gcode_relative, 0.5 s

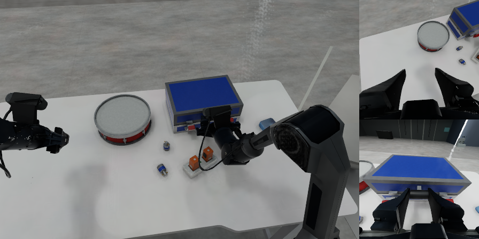R 435 -160 83, 92 11 -38, 12 -99 0, 40. L 300 293 206, 57 -13 -81, -22 -98 0, 69. Camera -107 13 723, 65 -8 -76, -10 -99 2

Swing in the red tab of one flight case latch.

T1 G91 G1 X0.6 Y0.3 Z1.5 A-0.3 B-0.4 C0.2 S58.2
T2 G91 G1 X0.0 Y0.0 Z0.0 A0.0 B0.0 C0.0 S70.0
